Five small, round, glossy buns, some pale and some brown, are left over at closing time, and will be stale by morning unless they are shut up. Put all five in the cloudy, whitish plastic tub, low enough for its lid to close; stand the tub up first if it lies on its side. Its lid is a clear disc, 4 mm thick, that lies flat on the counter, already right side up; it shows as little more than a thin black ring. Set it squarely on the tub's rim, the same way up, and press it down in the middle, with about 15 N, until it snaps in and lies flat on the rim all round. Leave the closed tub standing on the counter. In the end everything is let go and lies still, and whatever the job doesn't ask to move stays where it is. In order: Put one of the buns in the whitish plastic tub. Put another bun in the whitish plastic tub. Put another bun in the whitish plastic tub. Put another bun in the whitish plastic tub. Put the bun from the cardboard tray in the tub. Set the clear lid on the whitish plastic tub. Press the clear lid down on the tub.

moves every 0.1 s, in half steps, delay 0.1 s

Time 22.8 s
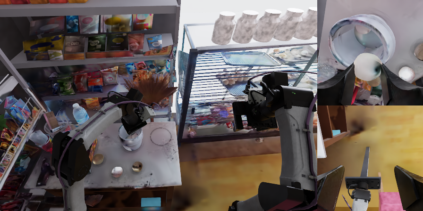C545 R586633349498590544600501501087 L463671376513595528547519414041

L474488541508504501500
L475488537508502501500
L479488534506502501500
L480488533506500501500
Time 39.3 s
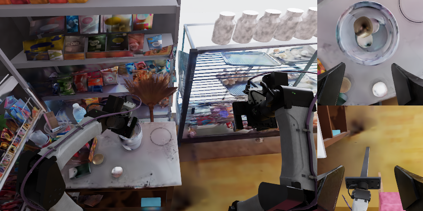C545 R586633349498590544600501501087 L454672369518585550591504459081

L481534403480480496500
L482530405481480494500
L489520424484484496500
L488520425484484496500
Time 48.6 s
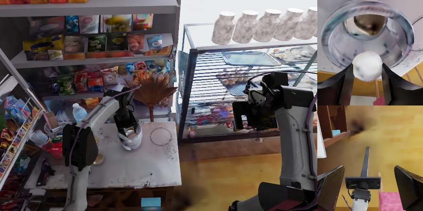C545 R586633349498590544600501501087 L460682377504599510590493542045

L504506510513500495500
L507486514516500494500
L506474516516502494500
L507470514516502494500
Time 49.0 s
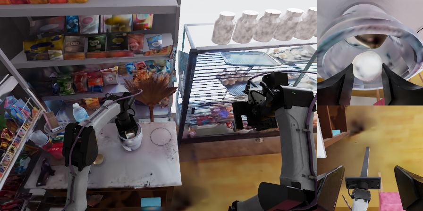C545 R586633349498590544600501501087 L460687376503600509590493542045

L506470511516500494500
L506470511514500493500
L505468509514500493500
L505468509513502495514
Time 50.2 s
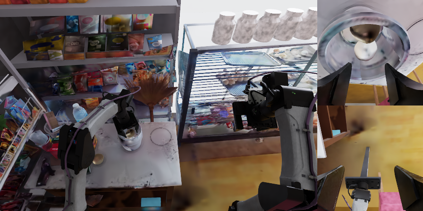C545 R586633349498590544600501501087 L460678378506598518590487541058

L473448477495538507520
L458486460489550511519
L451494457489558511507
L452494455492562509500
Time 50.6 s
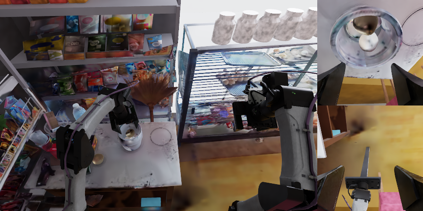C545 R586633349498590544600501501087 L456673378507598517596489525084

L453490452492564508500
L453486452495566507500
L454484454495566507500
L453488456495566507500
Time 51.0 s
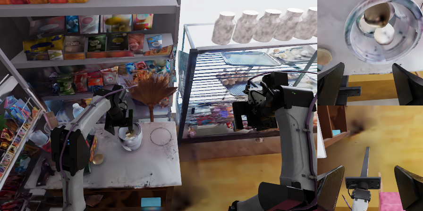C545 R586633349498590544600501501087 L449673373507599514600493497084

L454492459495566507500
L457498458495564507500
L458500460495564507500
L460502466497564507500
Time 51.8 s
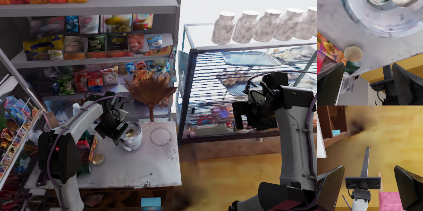C545 R586633349498590544600501501087 L436676362505600505582499443084

L467516486503564503500
L467518486503564503500
L466520488502564505500
L466520488504562506500
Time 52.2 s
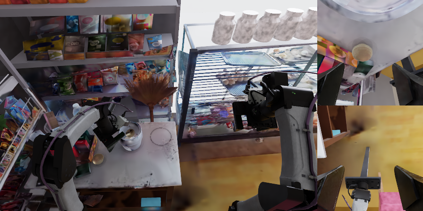C545 R586633349498590544600501501087 L431680359505600503565499424084

L466520488504562506500
L464520487504562506500
L463518491503562508500
L473510497504546506500
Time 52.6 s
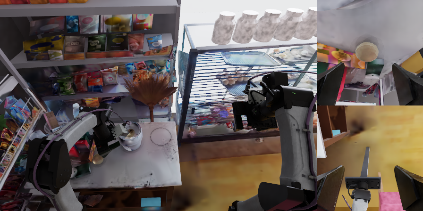C545 R586633349498590544600501501087 L427685356505600501542499409084

L475508498504542506500
L476508496503538508500
L473508491501536507500
L479504493501528507500
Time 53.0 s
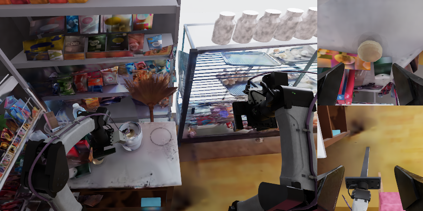C545 R586633349498590544600501501087 L424687354504600501524501403084

L480502496499524506500
L481502494499522506500
L480504491499520506500
L479504487499520506500
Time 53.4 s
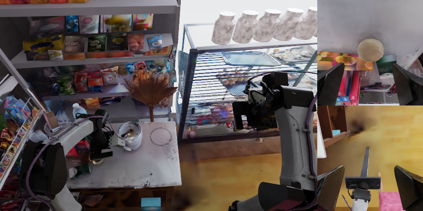C545 R586633349498590544600501501087 L422689353503600501513501401084

L481504490499520506500
L485500494500516504500
L488498497500510504500
L492494499500506504500
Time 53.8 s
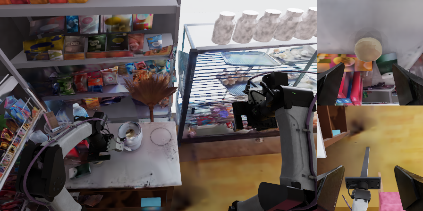C545 R586633349498590544600501501087 L420690352502600501506501400084

L493494497498504504500
L493494497498504504500
L493494497498504504500
L493494497
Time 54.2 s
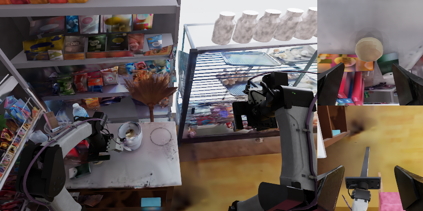C545 R586633349498590544600501501087 L420690352502600501505501400084

L493494495
L496496494
L498496495
L501498494
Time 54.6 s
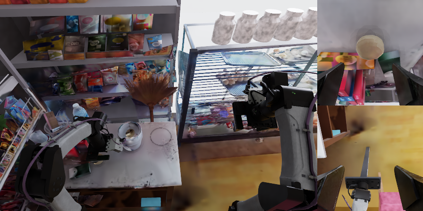C545 R586633349498590544600501501087 L419690352501600502504502400084

L501500494
L500500496
hold
hold
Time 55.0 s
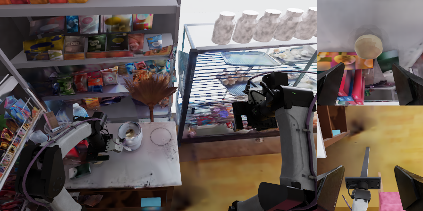C545 R586633349498590544600501501087 L419690352501600501504501400084

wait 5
L501528509504500500500
L500558515506500501500
L500560515506500501500
L499566508502500501500
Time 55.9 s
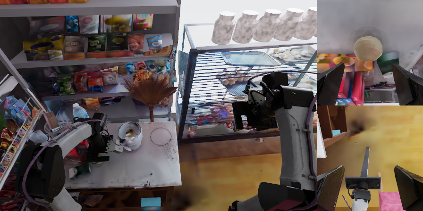C545 R586633349498590544600501501087 L419692351501600501504501400084

L498566504500500500500
L500556500
L499544502
L501530507
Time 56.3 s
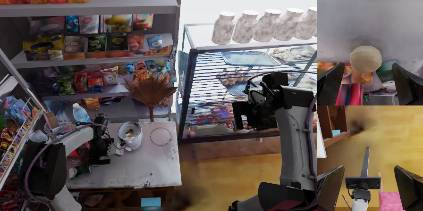C545 R586633349498590544600501501087 L419698351500600501504501400084

L500526504
L499526502
L500526500
L500522500
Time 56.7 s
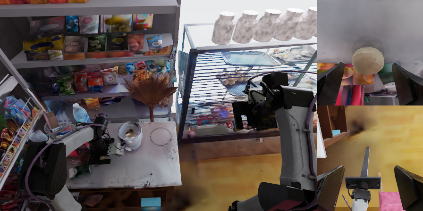C545 R586633349498590544600501501087 L419699351501600502504502400084

L500514500
L499506502500500500462
L499502502500500500462
L500500500497500501477
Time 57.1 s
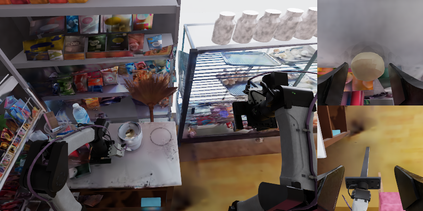C545 R586633349498590544600501501087 L419701352500600502504502400051

hold
hold
hold
L503462493496496500507
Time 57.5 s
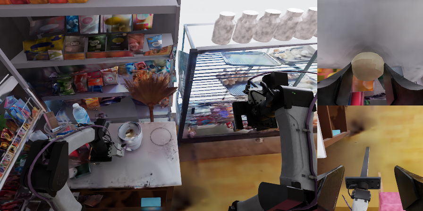C545 R586633349498590544600501501087 L419702352500600501504501400050

L506428485494492499500
L525398502496478498500
L544382514502466496500
L560376523505458493500
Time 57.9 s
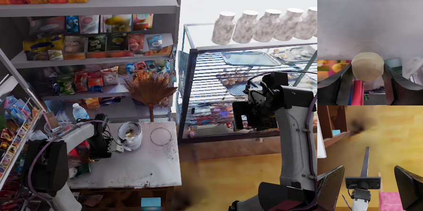C545 R586633349498590544600501501087 L420694354500600501509501400050

L570382519503456493500
L570394515497452492500
L572404515495450491500
L572426515495454491500
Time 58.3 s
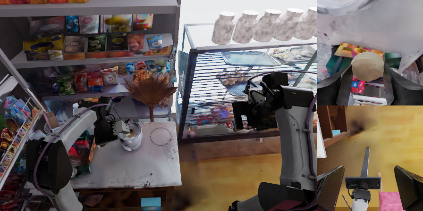C545 R586633349498590544600501501087 L430673365502599511530509405050

L574444514495456491500
L571460513495462491500
L572478520497464492500
L571490522499466491500
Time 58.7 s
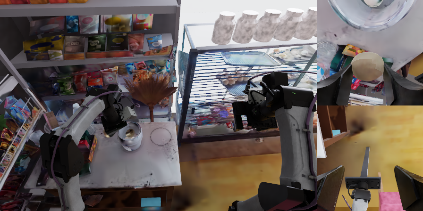C545 R586633349498590544600501501087 L439666372504599513545510411050

L567496522501470494500
L556498517501474494500
L545502512501478494500
L537506505501482494500
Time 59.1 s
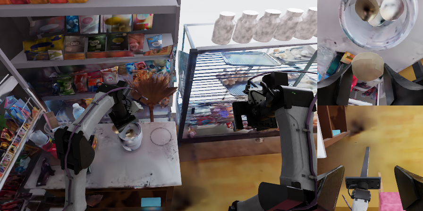C545 R586633349498590544600501501087 L449667378505599515557509418050

L532508503502484496500
L533506505503488497500
L533506510504490495500
L530506515506492496500
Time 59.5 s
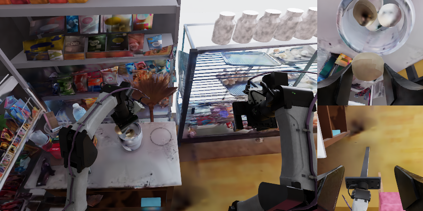C545 R586633349498590544600501501087 L451669377504599512561507421050

L529504519509492495500
L531502520510492496500
L531498520510494496500
L528496516510496496500
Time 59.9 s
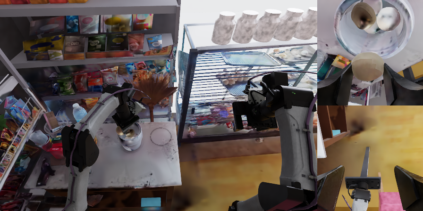C545 R586633349498590544600501501087 L452671378504599512564507423050

L523496516509496495500
L520492515509498495500
L521492513508498497500
L521492513508498497500
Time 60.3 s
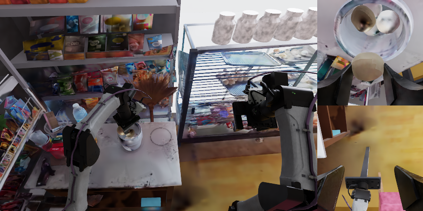C545 R586633349498590544600501501087 L452672378504599512564507424050

L519492512508498497500
L516492509508498497500
L512494507
L507496505
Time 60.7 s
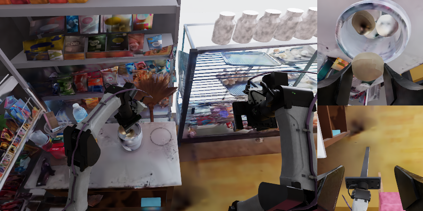C545 R586633349498590544600501501087 L455671379505599515565508424050

L501496503
L500496500
L498496499
L499496497
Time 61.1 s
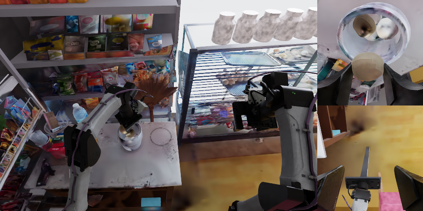C545 R586633349498590544600501501087 L455671380506599516566508425050

L499496497
L499496497
L499496497
L499496497
L499496497
L499496497
R482520512502500516495 L502518501503502499500
R461542525506498533495 L506538502505502498500
R461538525506498531500 L506534502
R456540527508500536494 L508522508506500496500
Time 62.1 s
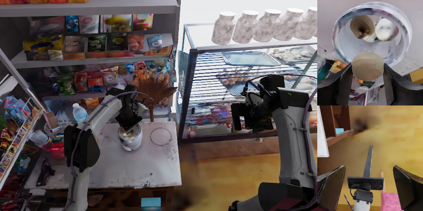C545 R583639350492591541600508502083 L455676379505599514565507425050

R453536530512500542494 L507510509508500497500
R458534523510502537500 L505508504506500496500
R454538526509502541494 L502510496
R448540530512502544494 L500508496503500499500
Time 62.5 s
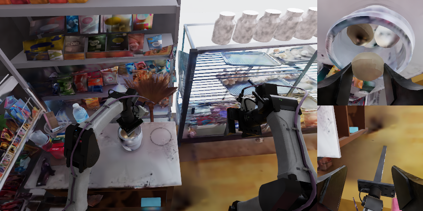C545 R578648352478589540597524502076 L455681379505599514565508425050

R457532525510502539500 L501502498
R455536524511502541494 L503496499
R452536532512500544494 L501492498
R457532525510500539500 L501492498
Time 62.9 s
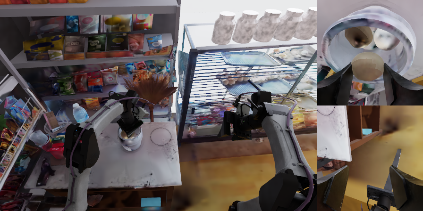C545 R572657355463584540592540501068 L455682379505599514565508424050

R454534526508500543494 L501490498
R452540532508500547494 L501490498
R459538526506500542500 L499490497
R456546527503500545494 L499494497
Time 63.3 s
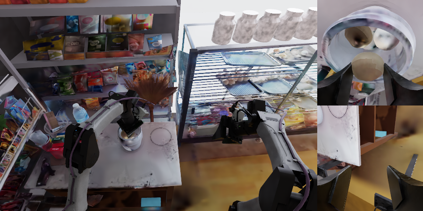C545 R566665356450576541584555501061 L455682379505599515565508424050

R454548532504500547494
R461542525504500541500
R457546525503500545494 L500502500500500500514
R453546528504500547494 L500502500500500500514
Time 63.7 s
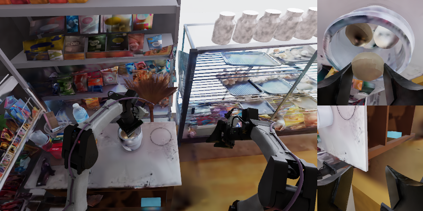C545 R560675359437566540572569500054 L455681379506599516565509425054

R459538524504500543500 L500502500500500500509
R456544522501498544494 L498472495497500501500
R452540525504498547494 L498442490
R456534521505496544500 L497436492496500500500
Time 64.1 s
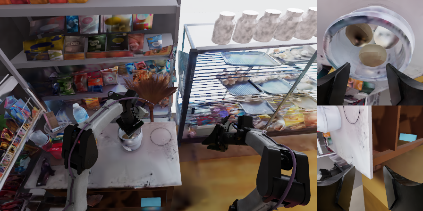C545 R556683361428556541561580497047 L455680379506598517565509425063

R453536515504496543494 L516434483499500497460
R452530516505494544494 L533444468500498496460
R452530516505494544500 L544450462501500492460
R456530512502494540500 L551460487504500491476
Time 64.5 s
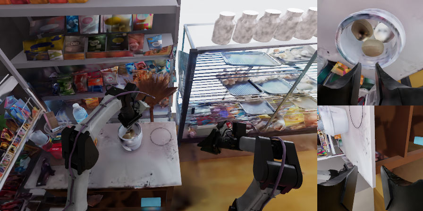C545 R550694364419542541544590495040 L460670378509597521565510425016

R459522509504494536500 L550468515507498490484
R461518510507494535494 L552486537507498490500
R462520508507492535494 L556516543501498492500
R462520501503492534494 L554558542495500496500
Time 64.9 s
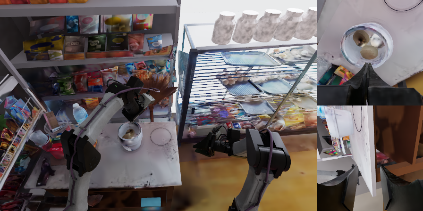C545 R545701366414530542531595494035 L468660383516593533566515427000

R466516499504492532500 L550576541493500495500
R467516495503492529500 L546576541496500494500
R469522491499492528500 L552566557505500489500
R475510487500492520500 L558574564511502485500
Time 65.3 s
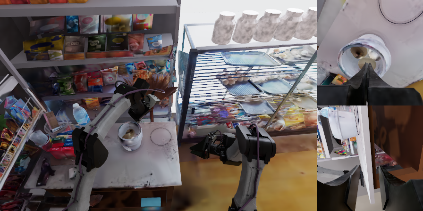C545 R541708367411520542518598492033 L473668387516594531567513427000

R481496488503492514500 L562584568512502483500
R489484491507492509500 L562596568512502483500
R490488487503492508500 L554586558508502486500
R490496483499492506500 L551596554506502485500
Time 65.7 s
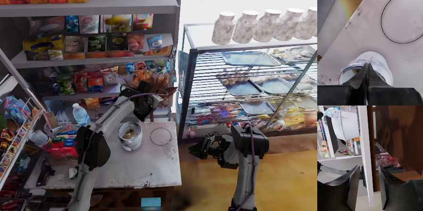C545 R540707368411516542515599493033 L479674394520590538568515428000

R491500481498492506500 L551602554506504485500
R492502483498492504500 L553610555506504485500
R493504486497494503500 L546596546503504488500
R496504490 L538596534501504492500
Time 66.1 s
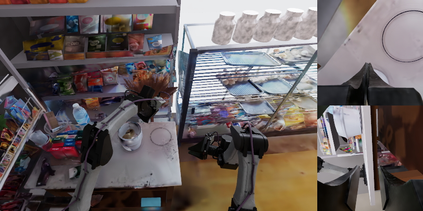C545 R539707366409514539513599494033 L484685401524587542568516429000

R498502495 L530590521499504493500
L526592515499504493500
L522590514496504494500
L519586510495504496500
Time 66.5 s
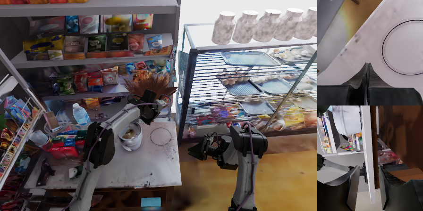C545 R539707365409514538512599493033 L485692403525586544568516429000

L518578510495504496500
L516572504495502496500
L514568504495502496500
L513568501493504497500
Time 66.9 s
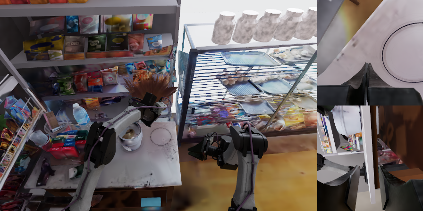C545 R539707365409514538512599493033 L486696403526586544569516429000

L513566501493504497500
L513568501493504497500
L512568498492504499500
L512566498492504499500
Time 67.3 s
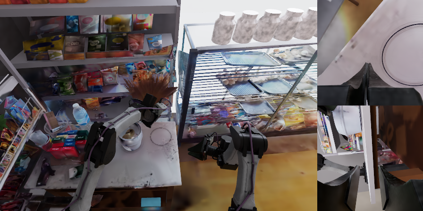C545 R539707365409514538512599493033 L486697403526586545569516429000

L512560498492504499500
L512556498492504499500
L510556498492504499500
L510556498492504499500
